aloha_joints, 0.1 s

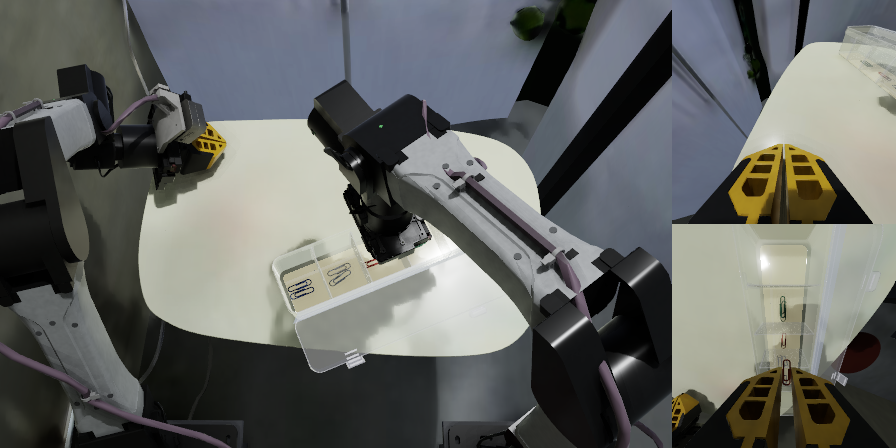R joints 36 100 79 -72 1 103, 247 -52 101, -3 -4 -100, -92 -40 4, 7. L joints 14 127 75 -37 65 87, 408 175 22, 23 -87 -43, -97 -26 1, 0. Camera 1 -2 853, 33 1 -94, 0 -100 -1
[0.238, 2.222, 1.315, -0.638, 1.136, 1.526, 0.00, 0.629, 1.739, 1.372, -1.253, 0.023, 1.796, 0.08]

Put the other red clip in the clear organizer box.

[0.238, 2.222, 1.315, -0.638, 1.136, 1.526, 0.00, 0.631, 1.698, 1.359, -1.256, 0.006, 1.822, 0.00]
